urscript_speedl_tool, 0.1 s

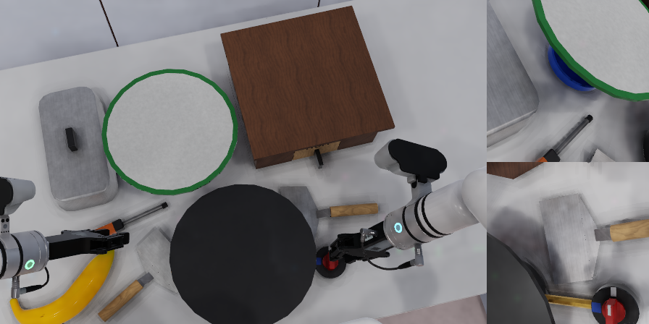R 157 954 174, -43 90 -10, 90 43 -4, 24. L -203 923 198, 55 78 30, 84 -50 -23, 37. Camera 1024, 0 94 33, 100 0 0

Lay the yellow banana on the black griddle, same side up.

speedl(in_tool([-0.001, 0.003, 0.004, 0.00, 0.00, 0.00]), a=5) # right
rq_move(156) # right
speedl(in_tool([-0.035, -0.014, -0.018, 0.27, -0.45, 0.46]), a=5) # left
rq_move(100) # left
